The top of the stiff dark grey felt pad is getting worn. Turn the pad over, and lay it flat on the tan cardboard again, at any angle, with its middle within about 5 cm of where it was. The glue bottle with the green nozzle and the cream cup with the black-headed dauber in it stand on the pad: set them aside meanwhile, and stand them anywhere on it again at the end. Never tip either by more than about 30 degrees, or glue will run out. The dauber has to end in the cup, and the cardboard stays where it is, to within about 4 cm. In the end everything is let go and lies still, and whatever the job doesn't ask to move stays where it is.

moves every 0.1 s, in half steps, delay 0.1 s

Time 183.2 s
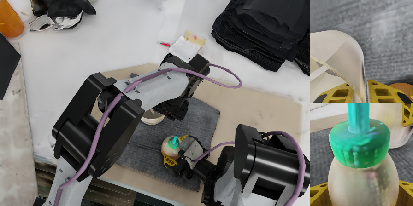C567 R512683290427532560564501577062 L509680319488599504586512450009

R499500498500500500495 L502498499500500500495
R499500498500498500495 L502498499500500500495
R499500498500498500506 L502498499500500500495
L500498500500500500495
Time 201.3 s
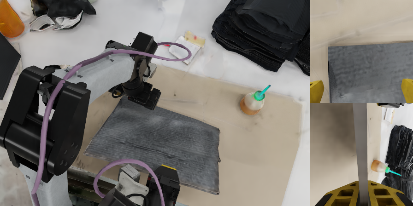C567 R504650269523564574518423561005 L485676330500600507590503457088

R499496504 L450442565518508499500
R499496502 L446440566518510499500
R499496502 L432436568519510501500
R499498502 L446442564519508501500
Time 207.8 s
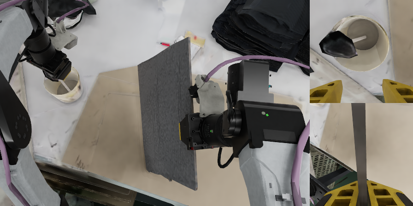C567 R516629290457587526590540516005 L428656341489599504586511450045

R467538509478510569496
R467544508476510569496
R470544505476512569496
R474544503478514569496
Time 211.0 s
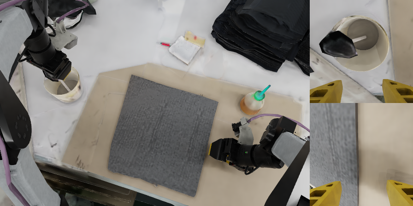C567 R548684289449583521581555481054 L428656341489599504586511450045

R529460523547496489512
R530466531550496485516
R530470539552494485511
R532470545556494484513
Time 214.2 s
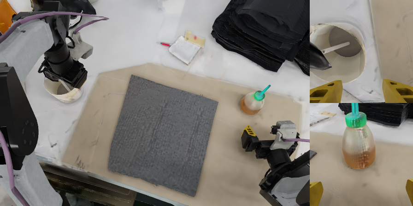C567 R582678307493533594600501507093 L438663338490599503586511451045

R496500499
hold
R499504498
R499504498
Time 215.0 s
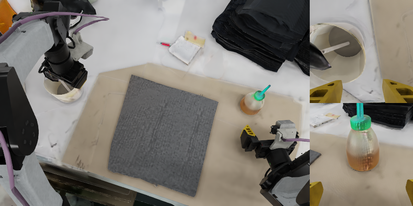C567 R581677308490532594600502510093 L438664338489599503586511451045

hold
hold
hold
R498508528 L498522501
R494516558 L495546504
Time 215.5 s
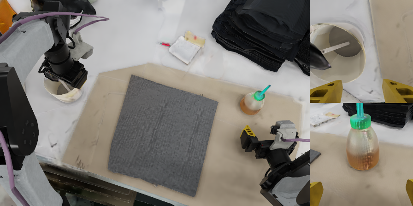C567 R581678308490532594600502509093 L438664338489599503586511451045

R495516556 L495544504
R490516567 L494552508
R495514570 L492564509
R502512572502506499500 L491572505
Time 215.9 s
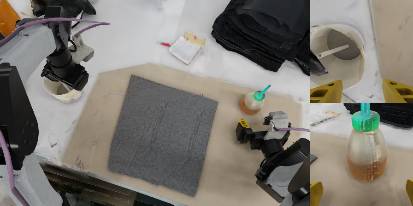C567 R579681316489533594599502511093 L438668339489599505586512451045

R498514573502506499500 L490578503
R497516570501506502500 L492574507
R500516558501508502500 L490564507
R499516548499506502500 L489556505
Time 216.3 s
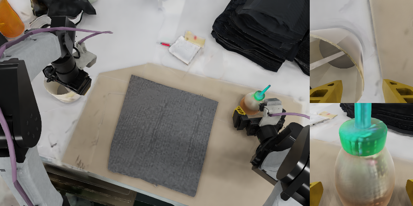C567 R579684328489532594599500511093 L438676339489599505586512451045

R500512527499506504495 L490542501498502501495
R502506514499506504495 L491532498496502501495
R502504506499504504491 L493526496496502499491
R500502506499504502491 L491522496496502499491
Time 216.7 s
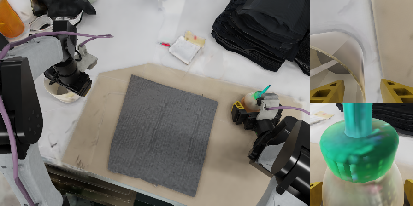C567 R579686331491533594600500510088 L437679340489599506586512451039

R500500506499504502491 L493524496494502500491
R500500506501502502491 L492524494494502500491
R498500507501502502491 L494522495494502500491
R497498505501500502491 L497512497496502499491
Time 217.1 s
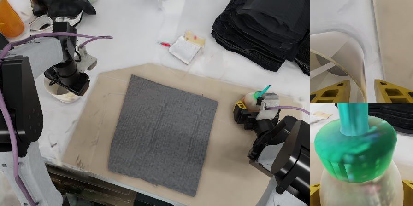C567 R579686332492533594600501509074 L437681339489599505586512451025

R499498502500500500491 L498504501500502500491
R501498502500500500491 L501498502500500500491
R501498502500500500491 L501498502500500500492
R500498500500500500491 L501498502500500500494
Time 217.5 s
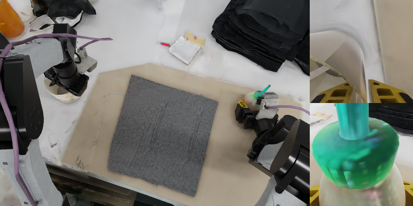C567 R579686332492533594600502508064 L436683339489599504586511450012

R500498500502500499495 L501498502500500500495
R500498500502500499495 L501498502500500500495
R500498500502500499495 L501498502500500500495
R500498500502500499506 L501498502500500500495
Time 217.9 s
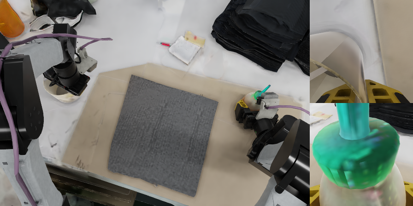C567 R579686332492533594600502508063 L436683339489599504586511450006

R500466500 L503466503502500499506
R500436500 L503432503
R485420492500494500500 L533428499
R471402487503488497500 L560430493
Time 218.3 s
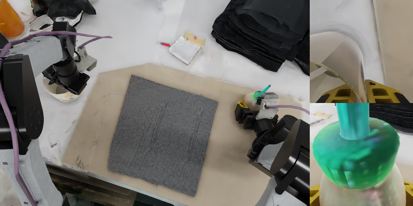C567 R578685331491535593600503508063 L436680339489599503586511450006

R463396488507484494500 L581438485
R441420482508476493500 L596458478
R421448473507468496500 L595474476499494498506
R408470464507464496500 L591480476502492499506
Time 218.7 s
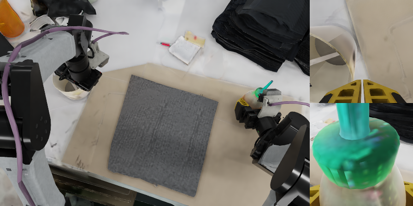C567 R573675328487536593599504512063 L449674339488599504584512447002

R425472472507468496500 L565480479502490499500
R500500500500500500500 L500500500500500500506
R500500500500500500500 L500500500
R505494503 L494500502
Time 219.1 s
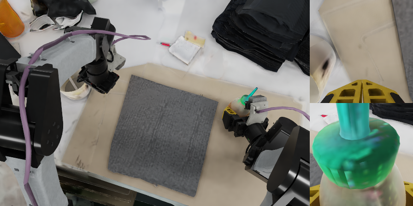C567 R565678324478538590597508521063 L458674337489599503584511446000

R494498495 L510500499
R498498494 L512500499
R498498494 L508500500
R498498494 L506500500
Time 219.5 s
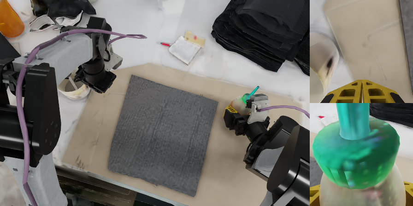C567 R565678325478538590598507520063 L457674337488599503584511447000

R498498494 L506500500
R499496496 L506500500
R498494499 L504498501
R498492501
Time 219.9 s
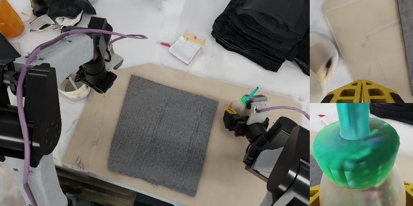C567 R565679324478539589598508520063 L457674337489599503584511446000

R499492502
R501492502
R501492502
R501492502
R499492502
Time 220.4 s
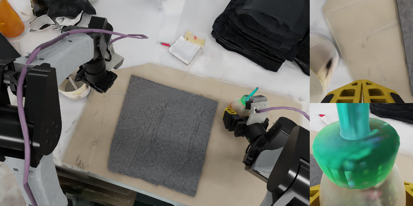C567 R565679324478539589598508520063 L458674337489599504583512446000

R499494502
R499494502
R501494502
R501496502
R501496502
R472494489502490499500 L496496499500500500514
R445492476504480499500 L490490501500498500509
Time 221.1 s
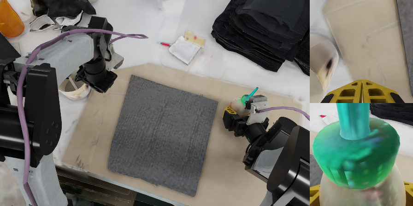C567 R564678324477538590597508521063 L458674337489599504584512446002

R452492477504482499500 L492490500
R440484480507476496500 L490484501500500500509
R432476480511472495500 L484480503500498500511
R421476473511468495500 L478476504500498500506
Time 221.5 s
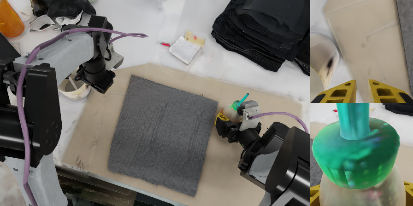C567 R556680319469538587595509530063 L457673337488599503584511446016

R412478469511466495500 L474472505502498499514
R411480467511464495500 L472470504502500499514
R413482467512466497500 L473468501502500499507
R413484467510464497500 L472464504502502499510
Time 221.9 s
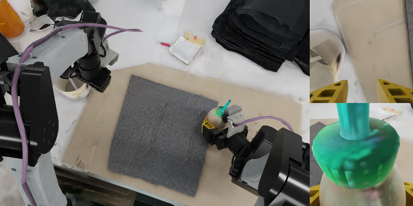C567 R543678313456536582589506545063 L454671338488599503585511449032

R418486468510466497500 L473464506504502499509
R427488469510470497500 L473464506504502501505
R443490475508476498500 L478468502
R462504484506484498500 L480468504
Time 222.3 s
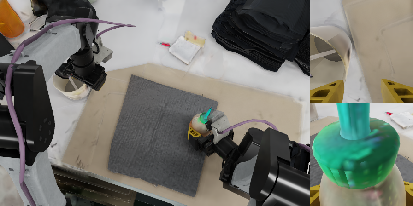C567 R531677308443534575580503559063 L450669339488599502586511450041

R476516490504488499500 L481470506
R483524492502492499500 L481470506506502498500
R483536490497494503500 L481472506506502498500
R485534490495494504500 L484474503
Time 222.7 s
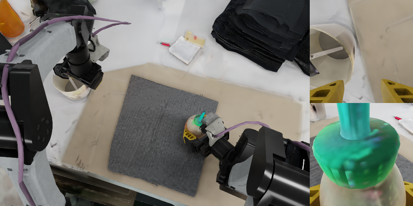C567 R528677307440532573577499564063 L448668339488599502586511450041

R488530493497496503500 L487474504506502500500
R493526496 L489474505506502500500
R493530498 L487472506506502500500
R493532496 L485472506506502500500
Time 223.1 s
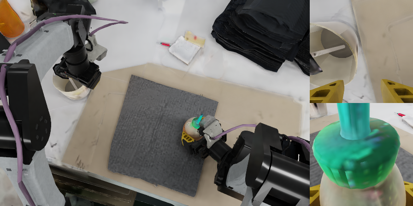C567 R527680306439532573577499564063 L447667339488599501586511451041

R493526496495498504500 L487474504506502498500
R493520496495498504500 L490476503506504498500
R493516496495498504500 L492478502506504498500
R492516494495498504500 L495478504506504500500
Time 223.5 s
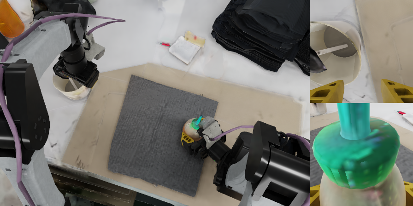C567 R527682306439531573577498564063 L445667340488599502587511451041

R492518494493498504500 L497478503506504498500
R491518492493498504500 L497478503506502498500
R492516494493498504500 L499484502
R494510495495498504500 L500492500
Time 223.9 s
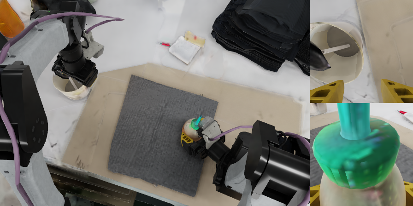C567 R526683306439532573576499565063 L445664340488599504586512451041

R497506497
R499504496
R499504496
R499502498
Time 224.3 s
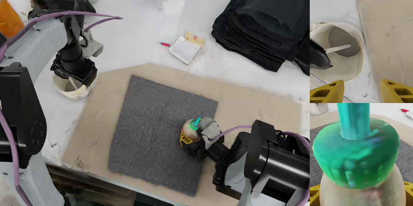C567 R526684306438532572576500565063 L445664340489599505586512450041

hold
hold
hold
hold
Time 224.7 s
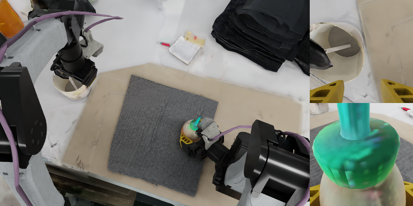C567 R526684306438532571576501565063 L445664340489599505586512450041

L498526501
L494550502
L492574502
L492592507
L493594510
L493590510
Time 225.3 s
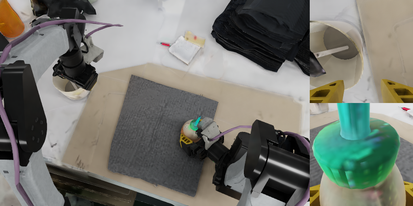C567 R526684306438532571576501565063 L444671340489599504586512451041

L495570512
L495556512
L496542507501502502494
L497536503498502501494
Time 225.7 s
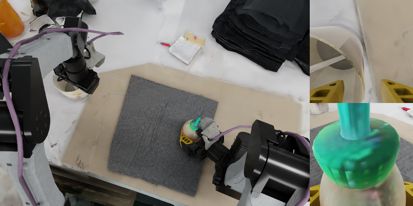C567 R526684306438532571576501565063 L443678341489599505586512451040

L497532497496500501488
L496530495496500501488
L496530495496500501488
L496530495494500502488
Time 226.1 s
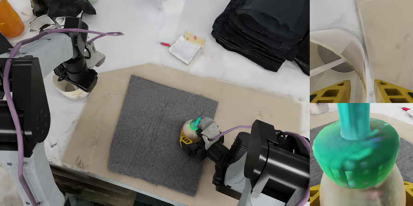C567 R526684306438532571576501565063 L443679342489599506586513451024

L498526494494500502488
L499516496496500501490
L498504499500500500492
L498500501500500500495
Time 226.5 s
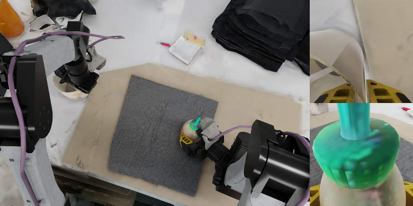C567 R526684306438532571576501565063 L443682341489599504586511450007

L499500498500500500495
L498500499500500500495
L498500499500500500495
L499470498500500500504
L501440498
L527430494
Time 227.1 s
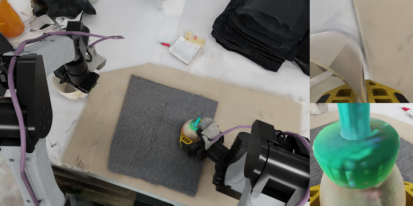C567 R526684306438532571576501565063 L443682341489599503586511450006

L556420492
L568420499508500500500
L587434500510498499500
L589450497508496500500
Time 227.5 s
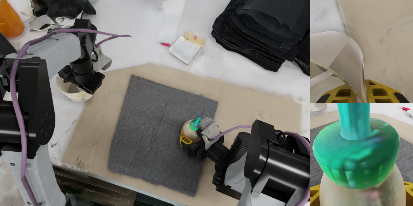C567 R526684306438532571576501565063 L450677338489599501585510448006

L590460493508492500500
L564462498508492500500
L564462498508492500500
L570464496508490500500
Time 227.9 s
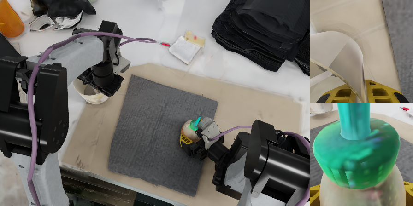C567 R526684306438532571576501565063 L463677335489599501584510446006

L584464494510492499500
L568464499510494499500
L568468499508492500500
L570468498508490500500
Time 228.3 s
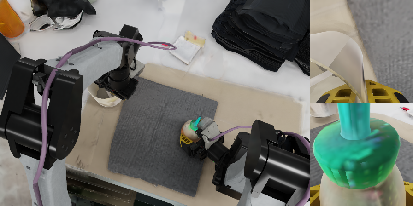C567 R526684306438532571576501565063 L474676332489599501584510446006

L584470496508490500500
L569478494506494500500
L568486491502494501500
L569490488501492502500
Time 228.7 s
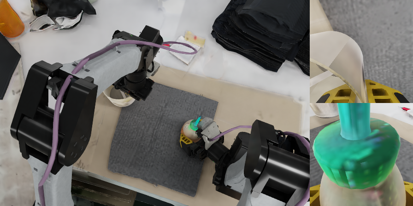C567 R526684306438532571576501565063 L486674331490599504584511447006

L578490488501492502500
L566488489502494501500
L555494488502492501500
L543500492501492502500
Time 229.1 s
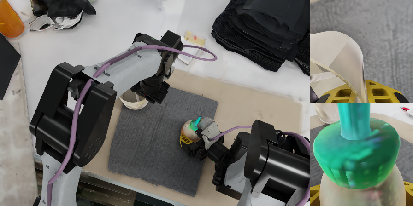C567 R526684306438532571576501565063 L496674329490599504584511447006

L540506495501492502500
L538504495501494502500
L534500494
L525498499504494501500
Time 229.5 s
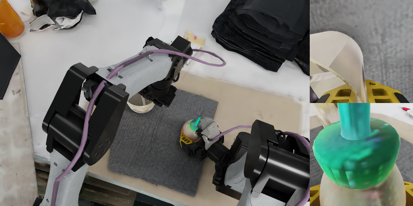C567 R526684306438532571576501565063 L501677327489599503585511448006

L515500502504494501500
L512504505504496501500
L510510505
L509514504
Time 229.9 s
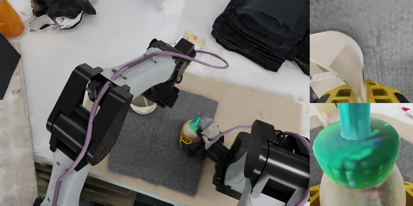C567 R526684306438532571576501565063 L502678327489599503585511449006

L507512502
L506508500
L506504498
L505504496
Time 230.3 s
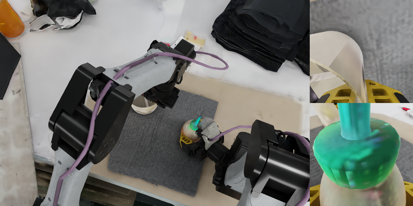C567 R526684306438532571576501565063 L503680328489599503586511449006

L503504497
L503504497
L503504497
L503504497
L503504497
L503504497
L501504498
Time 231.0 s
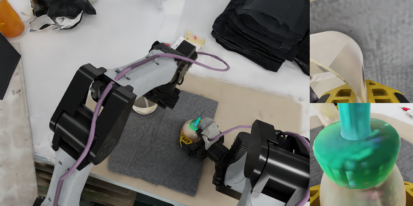C567 R526684306438532571576501565063 L503680328488599505586513450006

hold
hold
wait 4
R500500500500500500532 L502502499498500499522
R500500500500500500532 L500502500498500499522
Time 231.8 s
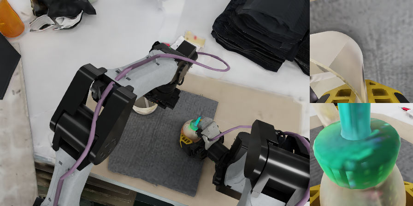C567 R526684306438532571576501565070 L503680328488599505586513450010

R499502498500500500518 L500500500500500500514
R501504498 L499488502
R501504498 L499484504
R499506496 L499484504
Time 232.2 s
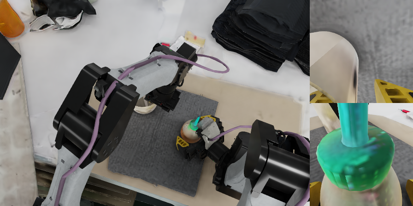C567 R526683306437531572575500566094 L503682327488599503586512450027

R516496477 L502454501
R535486456 L506426500
R536484452 L508418500
R549466438 L509380504
R552454420496494501500 L504354501
